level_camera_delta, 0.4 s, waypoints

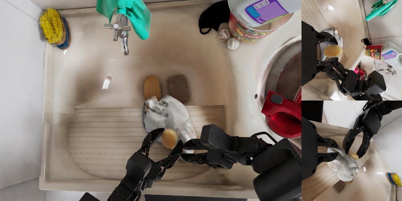R -30 841 -72, -74 66 -7, 21 33 92, 18. L -75 794 -30, 47 62 63, 83 -8 -55, 54. Camera 850, -16 98 10, 99 16 0

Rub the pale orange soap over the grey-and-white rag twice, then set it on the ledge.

R519505490499500500501 L500500500500500500459
